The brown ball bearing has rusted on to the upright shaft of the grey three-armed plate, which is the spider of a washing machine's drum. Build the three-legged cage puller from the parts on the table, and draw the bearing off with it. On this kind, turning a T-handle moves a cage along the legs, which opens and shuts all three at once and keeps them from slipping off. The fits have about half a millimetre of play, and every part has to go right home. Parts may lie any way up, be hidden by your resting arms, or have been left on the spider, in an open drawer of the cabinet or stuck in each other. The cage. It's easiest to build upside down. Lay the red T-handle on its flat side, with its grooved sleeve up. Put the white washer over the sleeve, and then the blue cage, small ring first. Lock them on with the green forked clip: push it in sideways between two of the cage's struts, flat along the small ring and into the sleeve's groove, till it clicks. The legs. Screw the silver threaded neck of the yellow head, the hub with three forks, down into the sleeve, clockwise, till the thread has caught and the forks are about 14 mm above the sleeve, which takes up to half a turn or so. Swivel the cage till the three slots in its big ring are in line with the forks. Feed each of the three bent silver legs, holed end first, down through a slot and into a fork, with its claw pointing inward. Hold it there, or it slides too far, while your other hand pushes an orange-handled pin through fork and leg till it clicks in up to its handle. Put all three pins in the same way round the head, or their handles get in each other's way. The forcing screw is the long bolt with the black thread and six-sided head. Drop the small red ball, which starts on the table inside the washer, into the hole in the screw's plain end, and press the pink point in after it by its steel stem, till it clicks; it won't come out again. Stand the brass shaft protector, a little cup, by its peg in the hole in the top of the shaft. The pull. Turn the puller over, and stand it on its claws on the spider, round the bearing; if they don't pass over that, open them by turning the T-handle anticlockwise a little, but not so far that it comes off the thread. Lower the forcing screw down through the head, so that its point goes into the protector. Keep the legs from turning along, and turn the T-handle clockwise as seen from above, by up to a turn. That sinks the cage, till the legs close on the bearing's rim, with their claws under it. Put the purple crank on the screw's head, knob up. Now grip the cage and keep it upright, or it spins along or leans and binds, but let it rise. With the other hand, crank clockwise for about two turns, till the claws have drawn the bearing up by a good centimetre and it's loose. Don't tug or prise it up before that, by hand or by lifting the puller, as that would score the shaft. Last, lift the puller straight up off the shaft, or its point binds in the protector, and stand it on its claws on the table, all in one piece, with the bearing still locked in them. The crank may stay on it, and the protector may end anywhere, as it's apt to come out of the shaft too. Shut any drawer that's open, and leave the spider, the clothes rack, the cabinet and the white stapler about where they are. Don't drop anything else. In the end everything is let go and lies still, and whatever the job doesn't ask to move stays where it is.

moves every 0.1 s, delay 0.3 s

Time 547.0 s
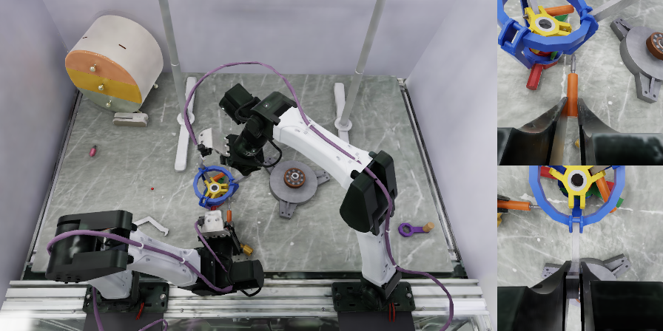C559 R504702365462592495487500599009 L496720339506522597596471501011

R504499501
R504499501
R503499500
R503499499
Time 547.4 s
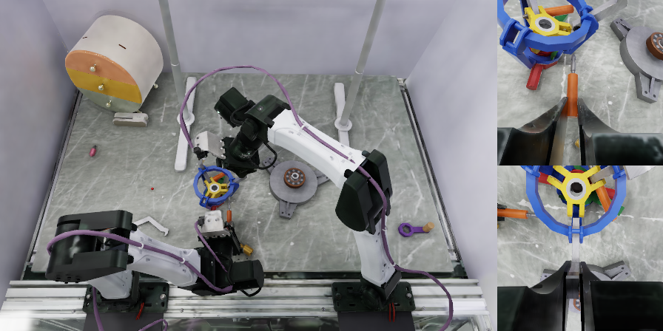C559 R503704365462592495487501599009 L496720339506522597596471501011

R502499499
R503499499
R502499499
R502499499
R502499499
R502499499
R502499499
R502499499
R502499499
R502499499
R501498500
R501498500
R501498500
R500498501
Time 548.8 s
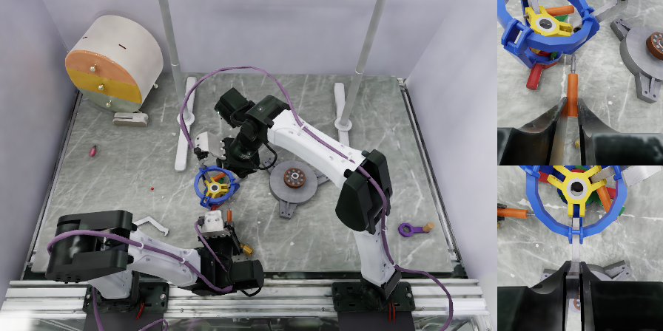C559 R503705365462593494487501599009 L496720339506522597596471501011

R500498501
R499499501
R498500501
R497500500
R497501500
R497502500
R497503500
R496504500
R495505500
R496505500
R496505500
R496505500
R496505500
R496505500
R496505500
R497505500
R498504501
R498503501
R499503501
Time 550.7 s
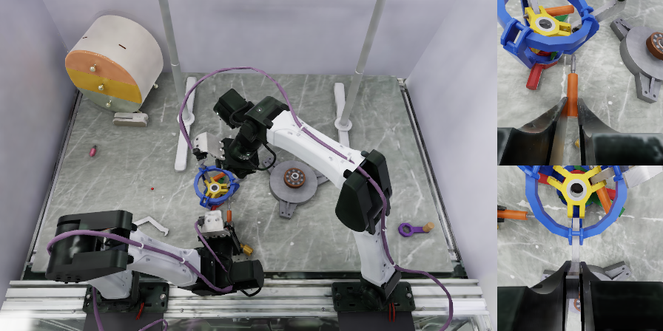C559 R502705365463593495487500599009 L496720339506522597596471501011

R499503501
R499503501
R499503501
R499502500
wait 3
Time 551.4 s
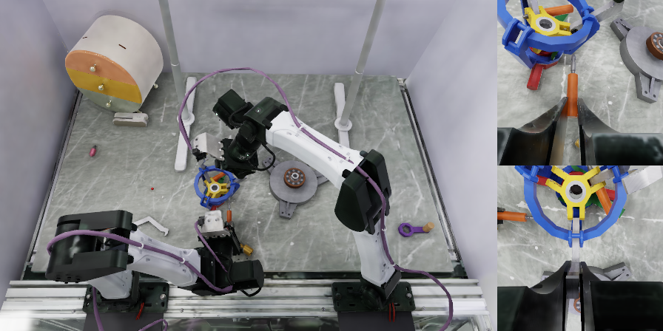C559 R502706365463593495488500599009 L496720339506522597596471501011

hold
R499501499499500501491 L499501505499497499490
R498502499 L499502508498494498490
R498502499 L499501508498494498490
R497503499499500502491 L500500509498494497490
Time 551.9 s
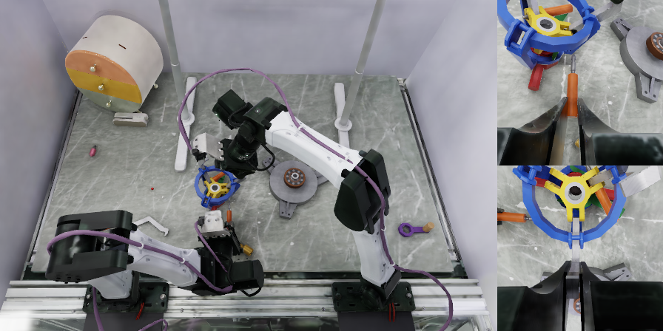C559 R502706365463593495488500599009 L496720339506522597596471501011

R497504499 L499500508498495497490
R497505499499500503491 L498501509498494497490
R497505499499500503491 L499501509498495498490
R496505498499500503491 L500500509498497498490
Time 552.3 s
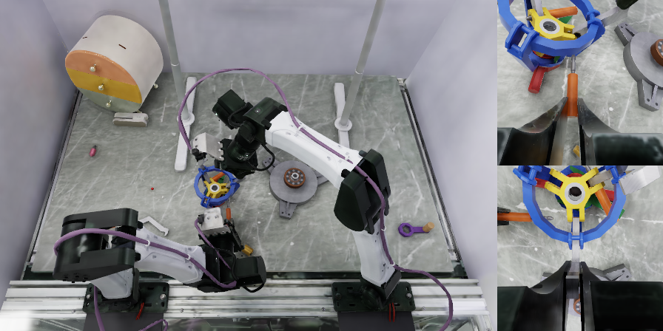C559 R501706365462592495488500599009 L496721341501523597595469507011

R497501499499500503491 L500499507
R497498499500500503491 L502499504
R498497499 L502499502
R499497498
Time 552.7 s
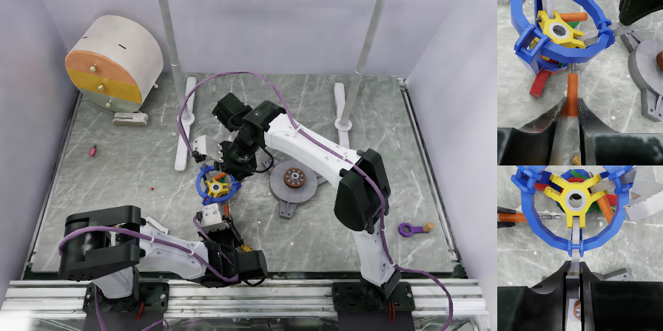C559 R501709365461592494487501599009 L495721344497524597594467512011

R499497498
R499496498
R499495499
R499494499
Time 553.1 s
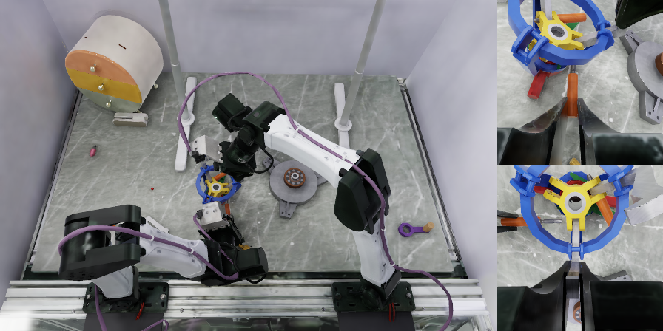C559 R500709365461592494487501599009 L495721344497525597593466512011

R500494499
R500494499 L499498500
R500495500 L499498500
R500495500
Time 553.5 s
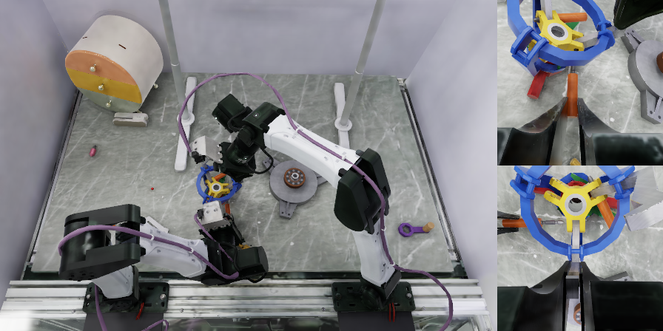C559 R500710365460592494487501599009 L495721345497525597594467512011

R501496500
R501497500
R501498500
hold
